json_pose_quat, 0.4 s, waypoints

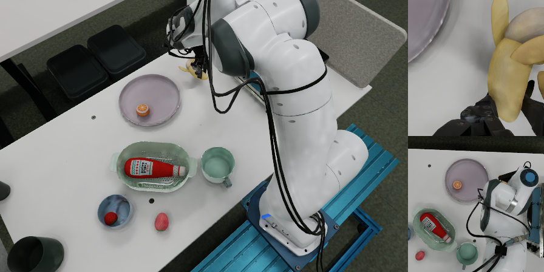R 609 -172 71, 0 0 -100, 34 -94 0, 28. Camera 7 318 1008, 35 -29 -89, -64 -77 0
{"arm": {"position": [0.609, -0.172, 0.071], "rotation": [0.001, 0.985, 0.172, -0.002], "gripper": 0.028}}

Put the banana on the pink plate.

{"arm": {"position": [0.631, -0.023, 0.084], "rotation": [0.003, 0.985, 0.170, -0.003], "gripper": 0.000}}
